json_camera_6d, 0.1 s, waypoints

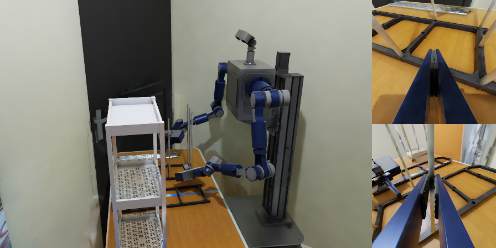R -134 153 2003, -29 55 -78, -93 3 37, 7. L -30 292 1896, -44 18 88, 87 -17 47, 0. Camera 953, 0 -94 -34
{"right": {"position": [-0.134, 0.153, 2.003], "rotation": [-0.223, -0.832, -0.507, -0.930, 0.026, 0.366], "gripper": 0.007}, "left": {"position": [-0.030, 0.292, 1.896], "rotation": [-0.234, -0.969, 0.084, 0.866, -0.169, 0.470], "gripper": 0.000}}

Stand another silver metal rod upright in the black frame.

{"right": {"position": [-0.136, 0.158, 2.002], "rotation": [-0.220, -0.833, -0.507, -0.931, 0.024, 0.365], "gripper": 0.000}, "left": {"position": [-0.028, 0.294, 1.897], "rotation": [-0.245, -0.963, 0.112, 0.869, -0.167, 0.465], "gripper": 0.000}}
